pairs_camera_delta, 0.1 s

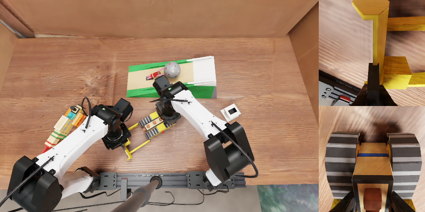R 22 51 799, -16 40 90, 51 82 -27, 31. L -162 160 757, 5 54 84, 83 -49 27, 8. Camera 850, 0 -33 -95

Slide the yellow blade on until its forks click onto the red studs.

R: position x=-13 y=+9 z=-2 rotation rx=-2.5 ry=-3.2 rz=+0.1 grip=-31 | L: position x=+28 y=-19 z=+4 rotation rx=+2.3 ry=+4.3 rz=+0.8 grip=-8
